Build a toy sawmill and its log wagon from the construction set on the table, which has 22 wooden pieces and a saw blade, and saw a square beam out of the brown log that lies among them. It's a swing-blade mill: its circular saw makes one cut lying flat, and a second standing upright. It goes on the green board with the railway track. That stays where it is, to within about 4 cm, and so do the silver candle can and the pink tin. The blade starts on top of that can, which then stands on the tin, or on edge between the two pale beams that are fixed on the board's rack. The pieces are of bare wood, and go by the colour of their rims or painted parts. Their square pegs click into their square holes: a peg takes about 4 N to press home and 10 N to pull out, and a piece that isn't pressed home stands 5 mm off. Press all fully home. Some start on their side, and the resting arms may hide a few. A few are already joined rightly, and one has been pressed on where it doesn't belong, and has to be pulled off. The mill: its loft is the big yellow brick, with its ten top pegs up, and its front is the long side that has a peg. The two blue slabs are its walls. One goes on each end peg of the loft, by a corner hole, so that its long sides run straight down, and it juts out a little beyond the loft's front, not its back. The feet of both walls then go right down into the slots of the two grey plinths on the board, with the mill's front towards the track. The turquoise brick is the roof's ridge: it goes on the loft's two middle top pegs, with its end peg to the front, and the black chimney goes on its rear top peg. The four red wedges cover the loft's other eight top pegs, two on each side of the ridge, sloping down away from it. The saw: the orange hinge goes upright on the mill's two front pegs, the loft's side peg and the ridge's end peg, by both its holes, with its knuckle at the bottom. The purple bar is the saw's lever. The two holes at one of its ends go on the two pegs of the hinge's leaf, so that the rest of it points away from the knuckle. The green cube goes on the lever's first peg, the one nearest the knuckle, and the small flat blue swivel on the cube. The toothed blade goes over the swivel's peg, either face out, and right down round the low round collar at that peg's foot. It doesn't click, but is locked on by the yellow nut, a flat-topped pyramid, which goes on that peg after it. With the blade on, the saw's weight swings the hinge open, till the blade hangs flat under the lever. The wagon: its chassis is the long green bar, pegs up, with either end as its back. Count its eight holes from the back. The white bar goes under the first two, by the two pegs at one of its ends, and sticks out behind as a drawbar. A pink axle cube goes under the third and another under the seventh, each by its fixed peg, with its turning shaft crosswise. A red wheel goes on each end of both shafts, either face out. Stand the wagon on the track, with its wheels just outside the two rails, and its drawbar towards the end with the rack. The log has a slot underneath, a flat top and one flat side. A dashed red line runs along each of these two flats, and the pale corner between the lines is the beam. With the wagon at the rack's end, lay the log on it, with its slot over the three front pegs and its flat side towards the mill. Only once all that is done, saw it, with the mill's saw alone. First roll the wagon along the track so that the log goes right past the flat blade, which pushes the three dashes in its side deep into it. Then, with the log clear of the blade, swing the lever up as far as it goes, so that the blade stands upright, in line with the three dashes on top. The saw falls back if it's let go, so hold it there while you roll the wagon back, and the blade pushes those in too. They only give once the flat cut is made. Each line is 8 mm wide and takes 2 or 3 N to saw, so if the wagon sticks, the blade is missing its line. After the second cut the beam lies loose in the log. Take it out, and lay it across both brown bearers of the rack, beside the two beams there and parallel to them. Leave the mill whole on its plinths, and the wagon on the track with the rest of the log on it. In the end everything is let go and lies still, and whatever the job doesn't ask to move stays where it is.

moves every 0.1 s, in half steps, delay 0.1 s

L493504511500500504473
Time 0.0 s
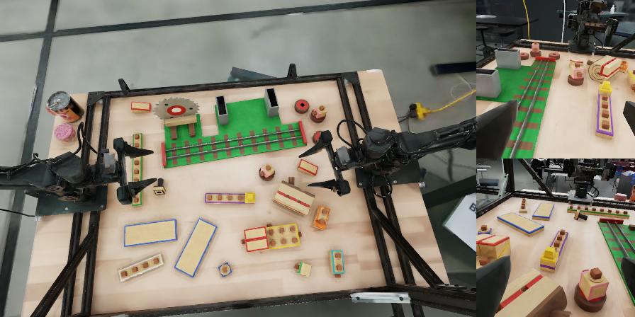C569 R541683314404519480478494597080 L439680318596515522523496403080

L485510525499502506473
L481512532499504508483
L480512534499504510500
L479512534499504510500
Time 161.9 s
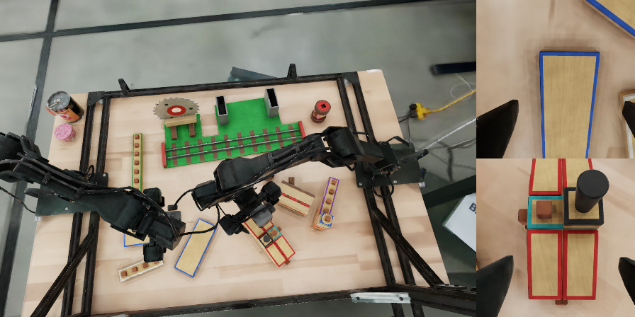C569 R510699281531587461420501440076 L440702278499600500512500401079

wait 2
R509526489 L502528500
R518550478 L502556498
R523560474 L500566498
R519554476 L500560500
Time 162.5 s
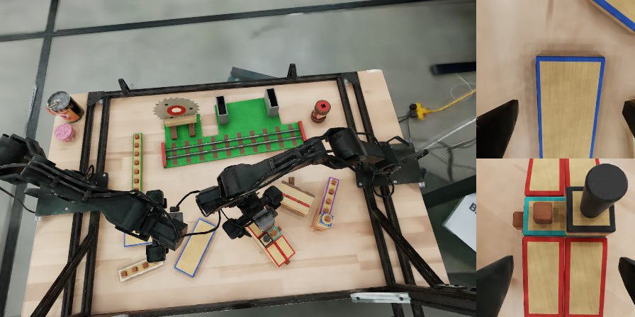C569 R512704279531587461421501439076 L440708278500600500512500401079

R516540481 L498548500
R512534485 L498540502
R505518490498500500460 L498520500500500500460
R502506496498500500460 L498506500500500500460
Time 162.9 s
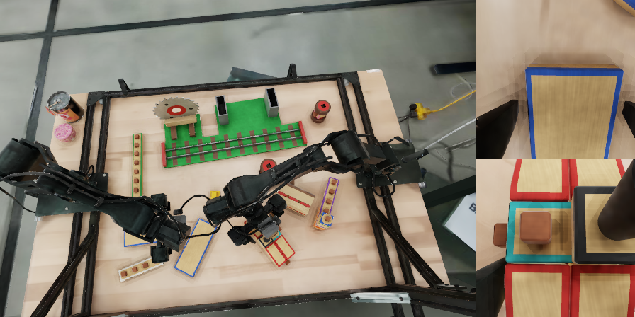C569 R515713275530587461421501439071 L440718278500600500512500401073

R502500500500500500460 L500500500500500500460
R500500500500500500460 L500500500500500500460
R500502500500500500460 L500500500500500500460
R500500500500500500460 L500500500500500500460
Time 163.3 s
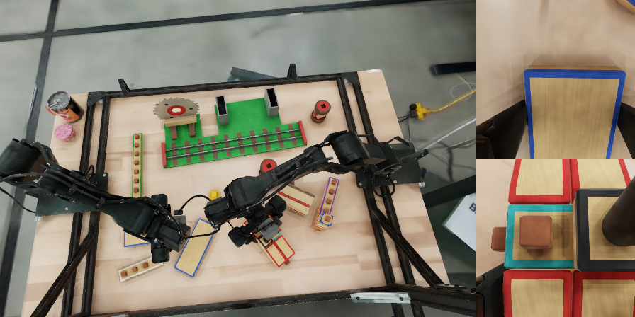C569 R515714274530587461421500439063 L440718278500600500512500401063

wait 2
R502484500 L502472504500502498490
R500468500 L503444506
R500460500 L537428532490518479490
R498460500 L566430559482534462490
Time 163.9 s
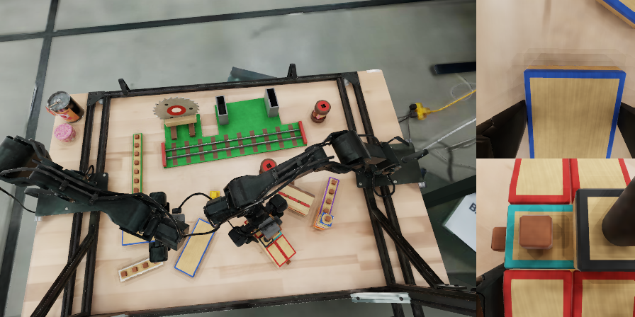C569 R515711275531587461420501439063 L441712279502600499509499400063

R500476500 L587430577477542449490
R498490498 L589432579477544449490
R483472524511498515490 L589432579475544447490
R463446551523496532490 L589430577475544447490
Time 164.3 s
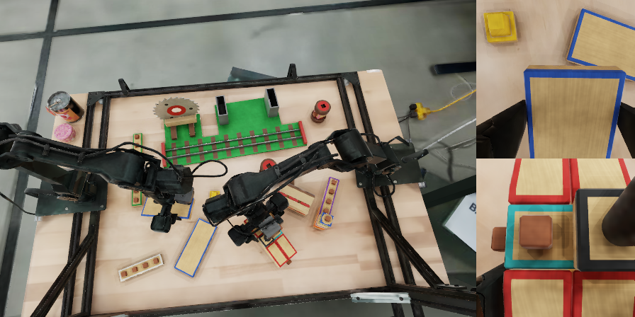C569 R515706275530587462421501439063 L458698293530593478479483404063

R444418577533496550490 L591428579477544447490
R437406590541496556490 L589430579477544447490
R444416579537496550490 L589430579477542447490
R454432562530496541490 L585430575477542447490
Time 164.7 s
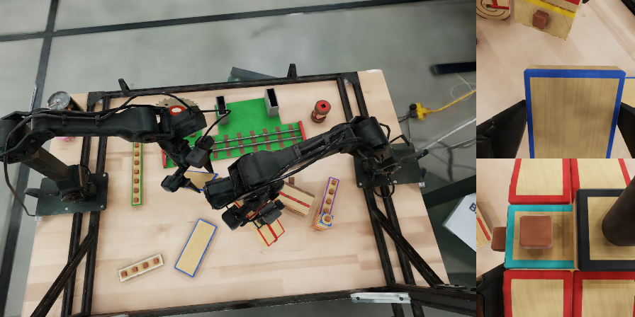C569 R506694288506598481423492436063 L474686307547575453449480416063

R477466532514498521490 L570460541484532462490
R493486509503498506490 L558488508490520477490
L531502491495508491490
R498496500 L510500497
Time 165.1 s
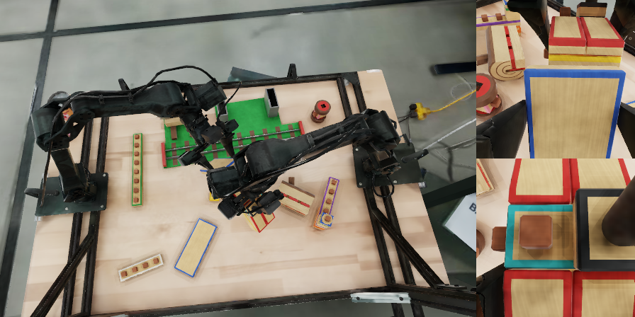C569 R500685296489599494427488433063 L489679315552554433428485433063

R498496500
hold
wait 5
L504504496
L507508495498498498490
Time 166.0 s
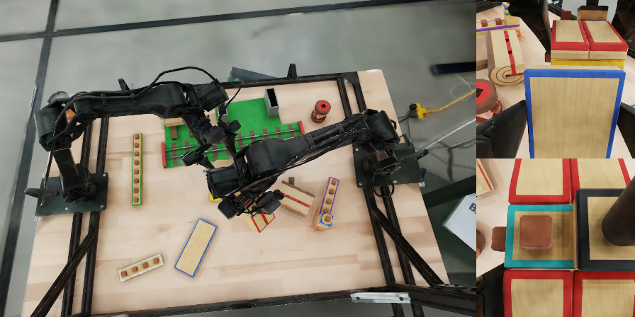C569 R500685296489599493427488433063 L490679315552552433427486433063

L507508495498498496490
L502508496
L502504496
L505506492
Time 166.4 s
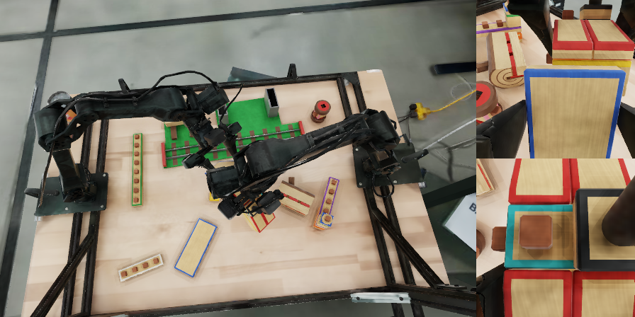C569 R500685296489599493427488433063 L491680314554551433427487432063

L507506493
L505504494
hold
hold
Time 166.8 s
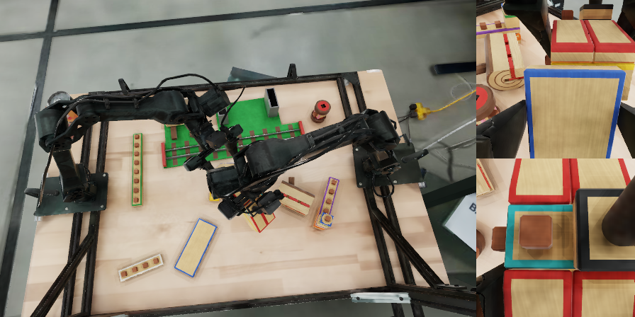C569 R500685296489599493427487433063 L492681312554551433427487433063

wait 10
R498498502502502502490 L502502498
R496498504 L505504494
R495496506 L503506492
R493494505502500504490 L503508492
R493494509 L503508492
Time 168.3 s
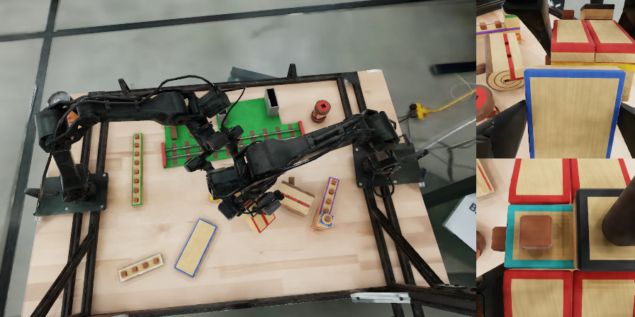C569 R501685296490599493427488433063 L492682312554551433427487432063

R493496509502502504490 L503506490500502502490
R493496505 L503506492
R495494506 L503504494
R495494508 L500502496
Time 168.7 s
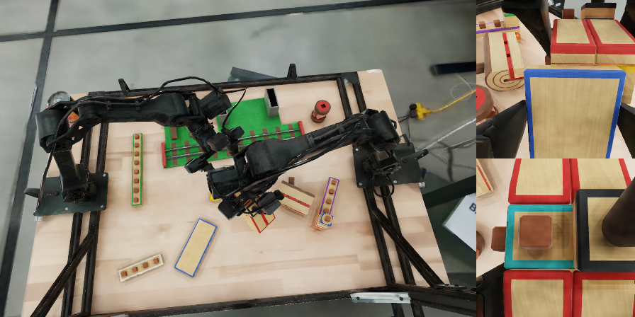C569 R501685296489599493427487433063 L493682311554551433428487432063

R493494507 L500502496
R493494505 L500502496
R493494505 L500504496
R493494505 L500502496
R495496506 L500504496
R495494506 L502502496
R495494508 L500504496
R493494505 L500502496
R493494505 L501504494
R493494505 L500504496
R495494508 L500504496
R498492502500504502490 L500500500
R500492496498508500490 L500496504500500498490
R498492498498506502490 L500496502
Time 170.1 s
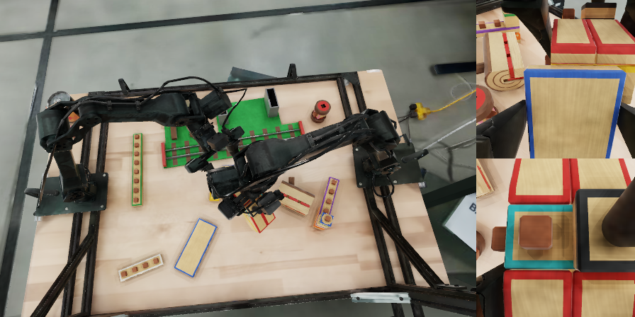C569 R500685296489599493426487434063 L493682312553551432427487432063

R498494502
R500498504 L500502500500500502514
R498496502 L500502500500500502512
R498496500 L500502500500500500511
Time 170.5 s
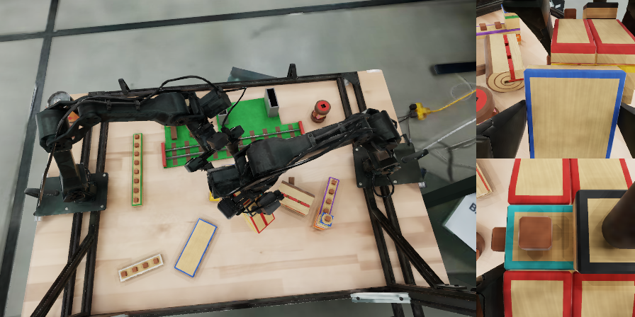C569 R500684296488599493425486435063 L493682312554551432427487432069

hold
hold
hold
hold
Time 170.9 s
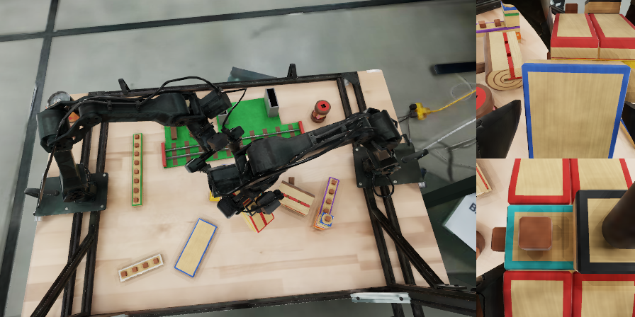C569 R500684296487599493425486436063 L493682312554551433428487432074

hold
L486484519
L470472537
R493466511493528505490 L469430531509502487505
R486432523489554513490 L477398512517504476505
R485410531482572518490 L486372482522506464500
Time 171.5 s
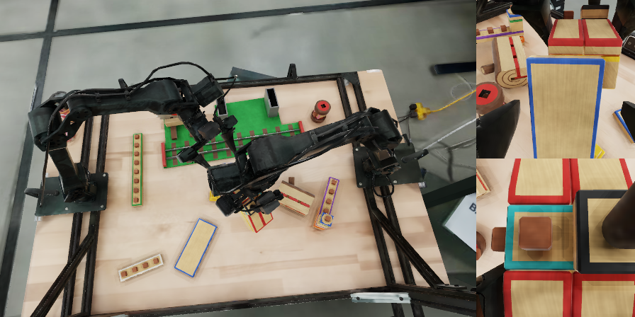C569 R499680297484598493419483444063 L488673317555550434426493433077

R487408531480574518490 L487366467524506458500
R493412533474574518490 L482364456522506456500
R498414536472572517490 L474364455522506456500
R500450520481544510490 L482420474513504475500
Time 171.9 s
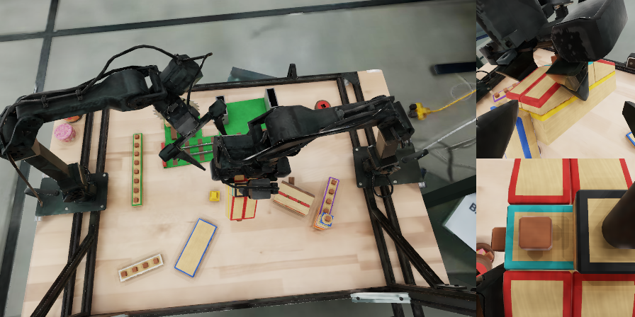C569 R497662304468594492406467495063 L485646310566542438426525438079

R499484506494514503490 L495472491505500490500
hold
hold
hold
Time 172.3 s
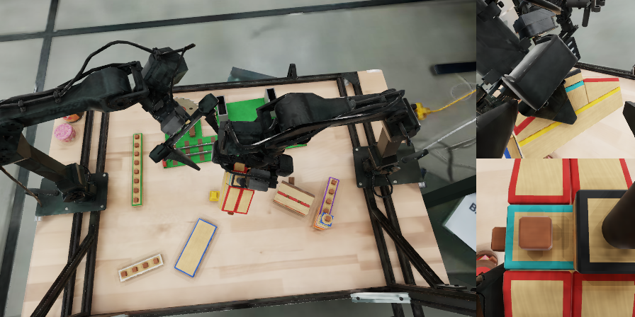C569 R497658305464593492407464509063 L484639308569539439427533440079

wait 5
L476486522
L454474542
L429464505491502511500
L416464457482504520500
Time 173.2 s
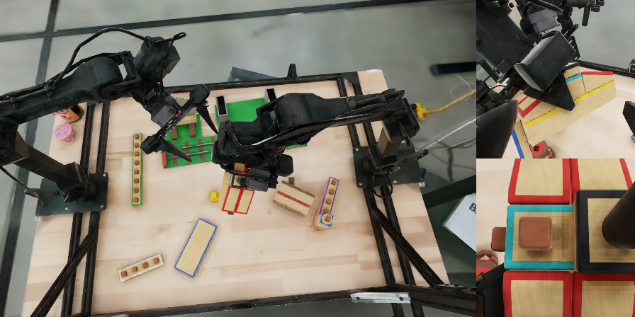C569 R497658305464593492407464509063 L478636312568540439427531439079

R497498512492520501490 L402466418477506530500
R494496518483538504490 L397472405475506534500
R493494527475554506490 L389478404474504538500
R495492530471560507490 L386482412476504540500
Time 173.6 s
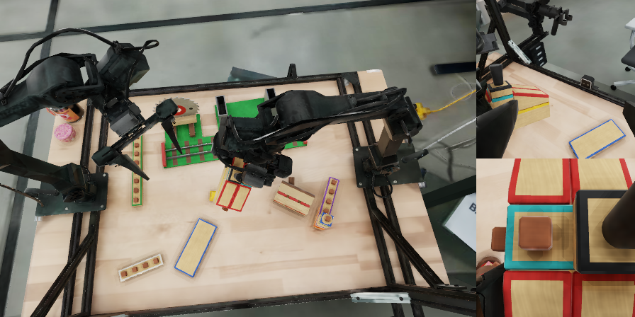C569 R496658307462592492409464522063 L461629299559542431422511439079

R495492532471562509490 L386500416486506539500
R493492531469562509490 L390516417496510536500
R493494531469562507490 L474552437531520509500
R495492532471562507490 L555580457560530482500
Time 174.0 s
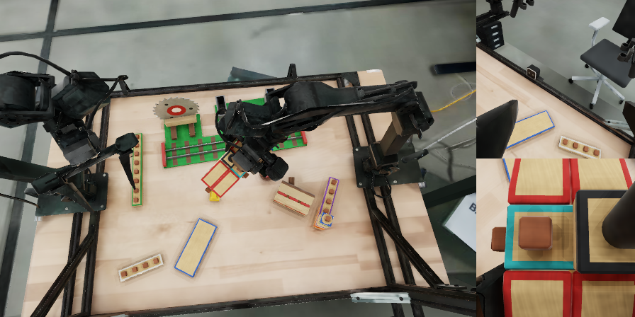C569 R495656314453588494433469567063 L437629280543551425419485443079

R495492534471562507490 L604590464572534463500
R493492531471564507490 L612588461568532461500
R495494526473554507490 L608576444565534456500
R496494524479544506490 L605576434565534456500
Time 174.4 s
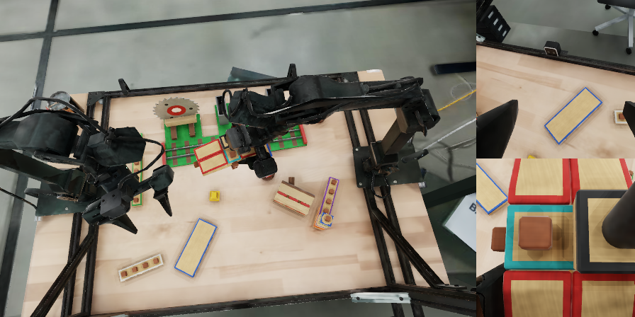C569 R494655320447585500471482594063 L456647272542572445410526466079

R497496514490524503490 L595572419563534454500
R499496506496508502490 L588568408563534454500
R500500500 L558582403562534466500
L536596405561532476500
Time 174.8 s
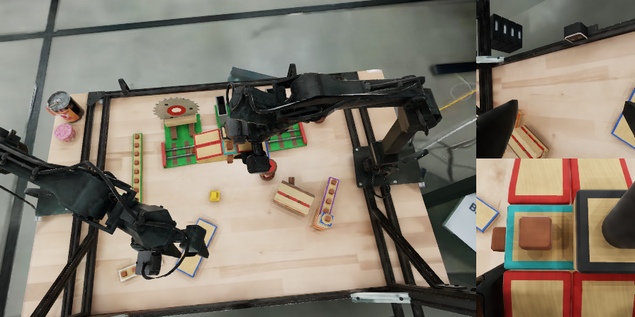C569 R493655322446584503486487598063 L473662255553577466420559508079

L496618437549526509500
L473632471543520536500
L441628510534510560500
L421620528529504569500
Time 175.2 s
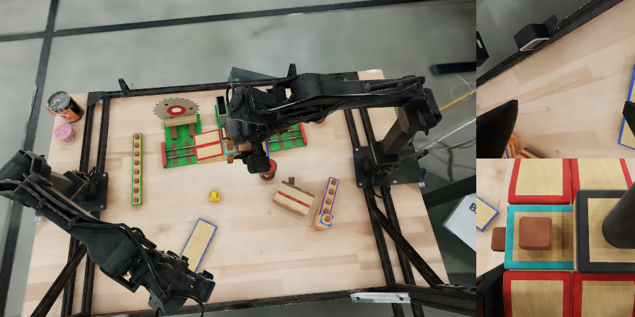C569 R493655322446584503485487598063 L471686245540591485419542540079

L420588532524500565500
L433564529519496552500
L462528514509498527500
L488510503503500510500
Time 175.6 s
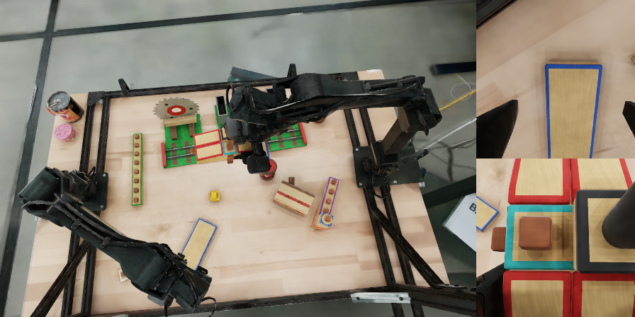C569 R493655322446584503485487598063 L458701251504600499410504544079

hold
hold
hold
hold
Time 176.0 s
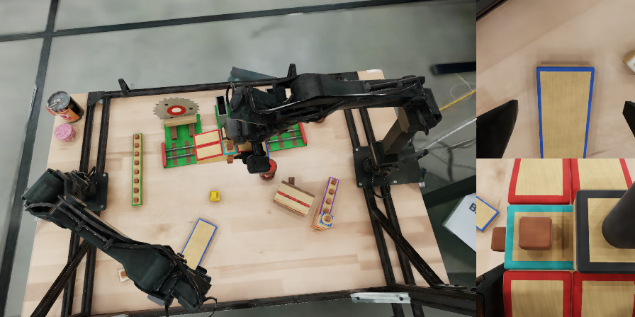C569 R493655322445584503485487598063 L457702251500600500410499543079

hold
L502528500500498498500
L504556498
L502568500
L502562498
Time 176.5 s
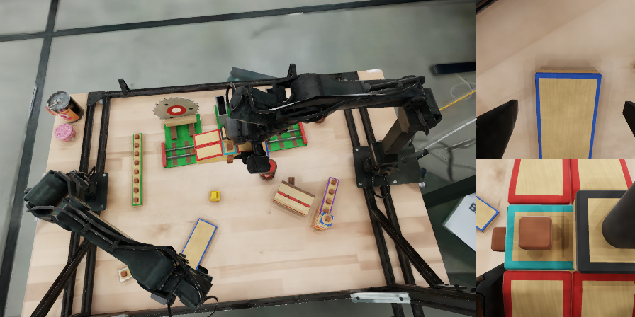C569 R493655322445584503485487598063 L457707251500600500410500543079

L500550500
L500538500
L500520500500500500460
L500508500500500500460
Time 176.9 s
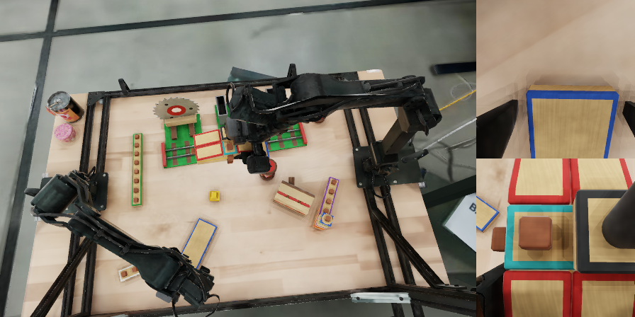C569 R493655322445584503485487598063 L457718251500600500410500543073

L500500500500500500460
L500500500500500500460
L500500500500500500460
L500500500500500500460
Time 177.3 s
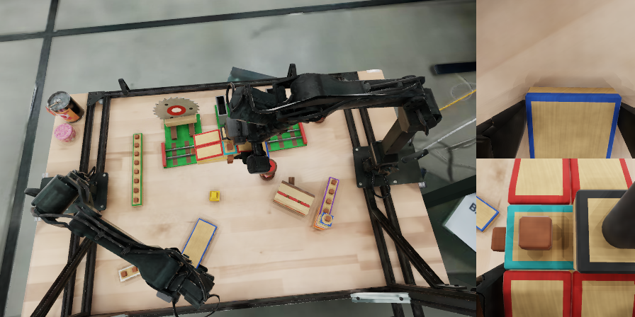C569 R493655322445584503485487598063 L457719251500600500410500543063

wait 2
L500466498
L504434498498500498490
L521392488493500489490
L534372477490500483490
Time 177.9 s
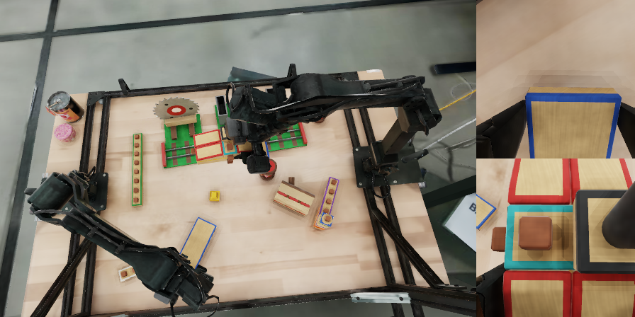C569 R493655322445584503485487598063 L458710250501600499410501543063

L535356475486500479490
L528352483486500479490
L515350491486500479490
L506348497486500479490
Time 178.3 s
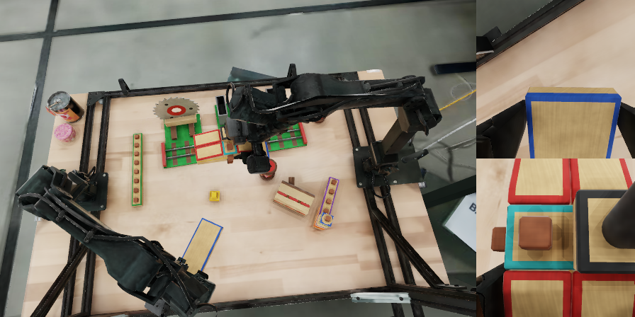C569 R493655322445584503485487598063 L464686246513599491411516542063

L491350505484500478490
L483352512484500478490
L479356532480488476490
L483360549475476469490
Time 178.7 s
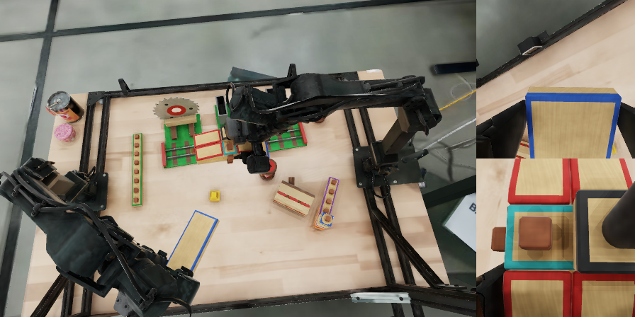C569 R493655322445584503485487598063 L463653247530593480415535538063

L513388574461448466490
L541414589451428463490
L549448595449422467490
L541466593449426469490
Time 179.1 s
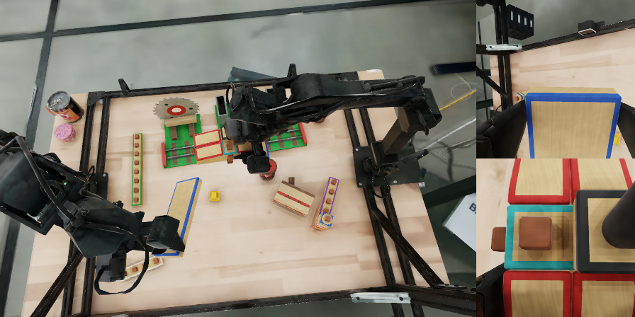C569 R493655322445584503485487598063 L466633259555579474418557501063

L525486595447432469490
L514492600443434466490
L498500604441438464490
L488504603441442464490
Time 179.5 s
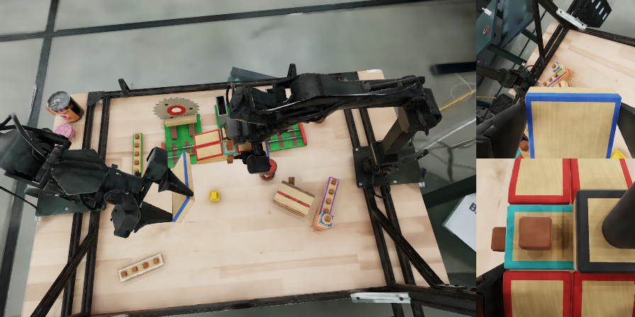C569 R493655322445584503485487598063 L472628281584552485451562438063

L472516598441450462490
L460522595444456458490
L455542586446460458490
L456552582448464459490
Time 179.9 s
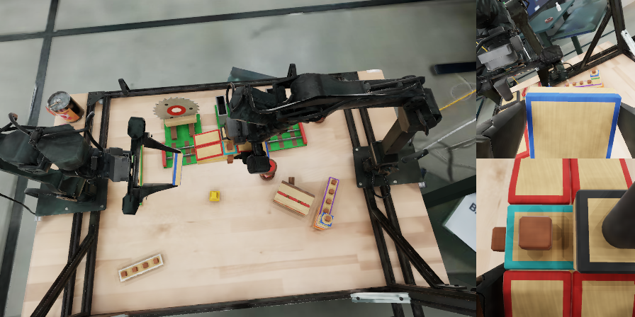C569 R493655322445584503485487598063 L467631299596528500488541410063

L470586559463474470490
L482614538478484482490
L510596519491492493490
L531564513
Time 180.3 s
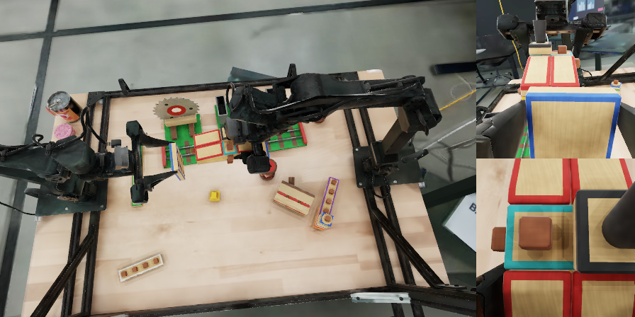C569 R493655322445584503485487598063 L461649312598509516514515402063

L526522505
L508508501
hold
hold
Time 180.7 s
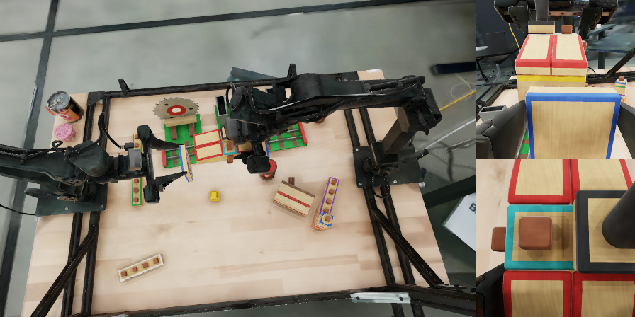C569 R493655322445584503485487598063 L465655313598508517516513402063

hold
L506500501
L510500503
L510498503502502500490
L508498501
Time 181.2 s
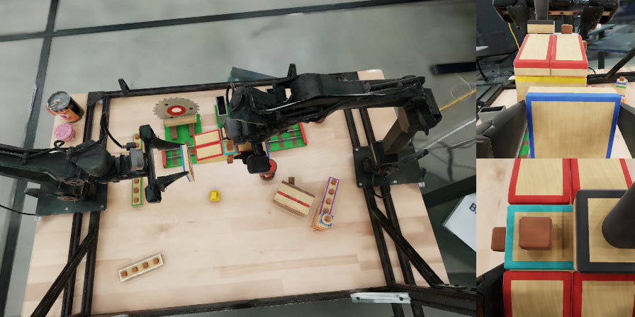C569 R493655322445584503485487598063 L466655313598508517516513402063

L508498501
L510500501
L510500501
L506500501
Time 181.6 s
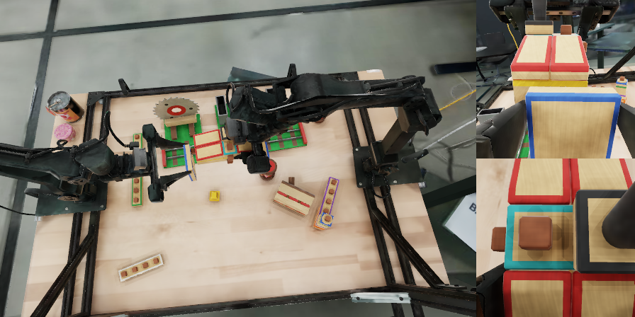C569 R493655322445584503485487598063 L468655314598508516515514402063

L502498500
hold
hold
R498498500 L504500500
R496498500 L508502501
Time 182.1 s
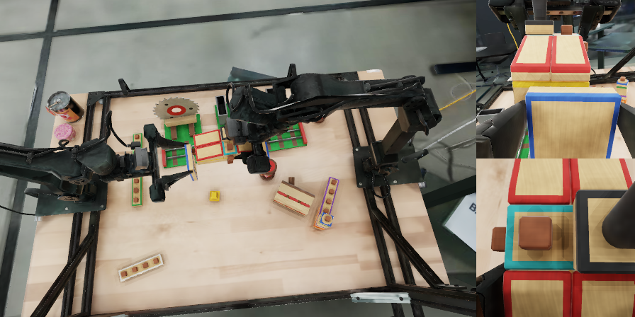C569 R493655322446584503485487598063 L468655314598508516515514402063

R496496500 L506500501
R496496500500500504490 L506500501
R494494499 L508500501
R496496498 L506498501
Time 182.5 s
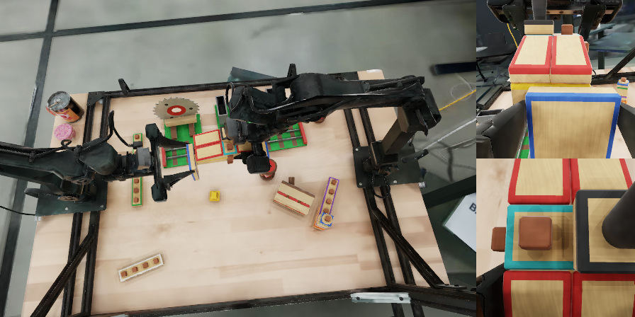C569 R493654322445584503485487598063 L470655314598508517515514402063

R496494498
R496498500
R496498500
R496498500
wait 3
R496498500
hold
R496498500
hold
hold
R498496500
hold
R505502515498500500490 L500500500
R511506531498500496490 L498500500
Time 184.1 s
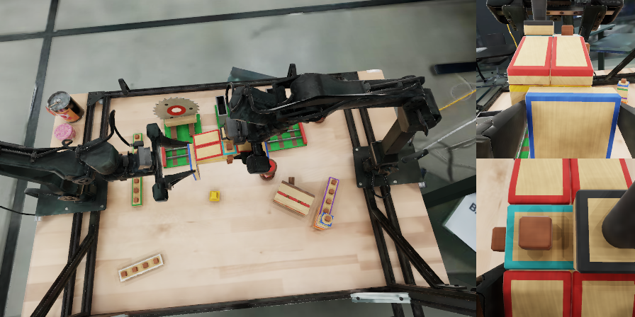C569 R493654322445584503485487598063 L470654314598508516515514402063

R508506525
R505502513 L498502496
R504500504 L499500494500502500514
R505500507 L499500494500502500512
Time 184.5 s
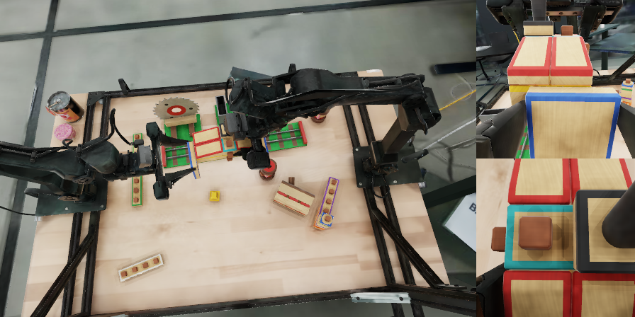C569 R493655324445583500483489598063 L470655315598508519517513402063

R505500507 L499500494502502500511
R501500506
hold
hold
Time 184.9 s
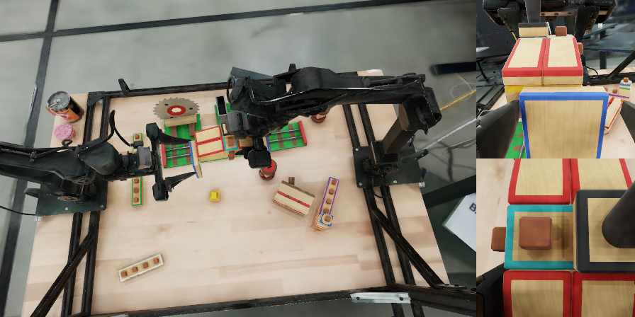C569 R494655325446584500484489598063 L470655315598508518516515402076

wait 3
L478498496
L457498492
R511506551498502498490 L447498491
R521510595494498497490 L444498494
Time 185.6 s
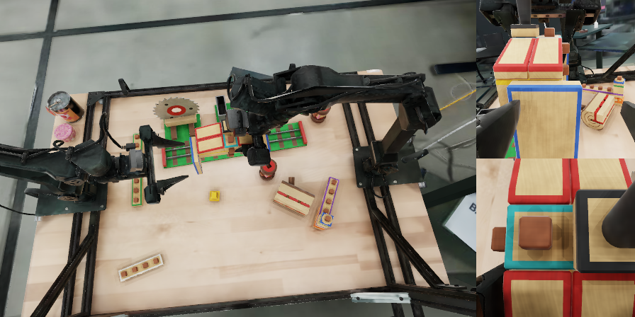C569 R494655328446584502486489598063 L464654312598508516514515402076

R527516629492498495490 L466496499
R529516636495498493490 L490500501
R529514634493498493490 L500498504
R527514635492498495490 L500498504
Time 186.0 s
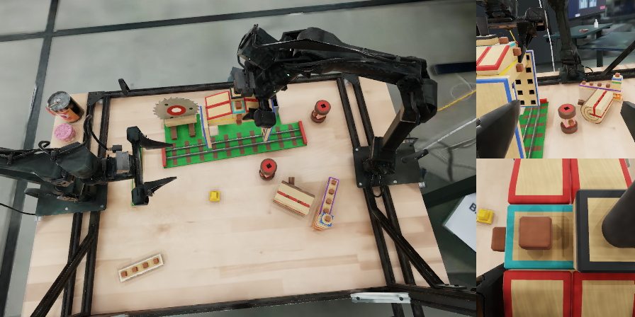C569 R499657350449586499487493599063 L459654312598508516515515402076

R527514635492498495490
R527514635492498495490
R521512609494496495490
R516510586496498498490
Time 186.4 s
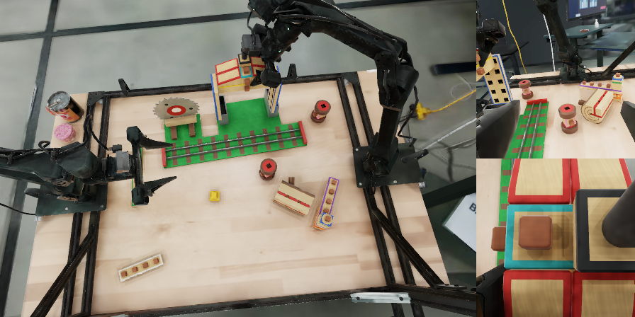C569 R505660378452588495487499599063 L459654312598508516515515402076

R506504539
R501500510
R497502494
R497500494
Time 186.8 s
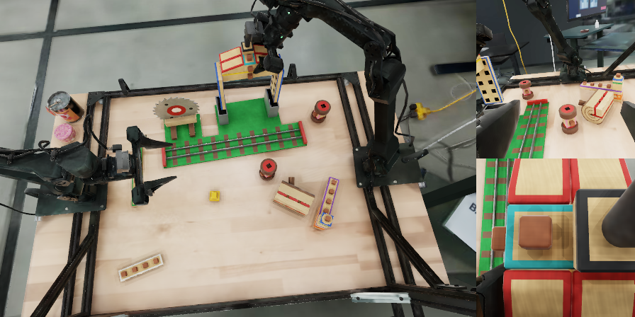C569 R507661389453588493486501599063 L459654312598508517515515402076

R496502496
R496500496
hold
hold
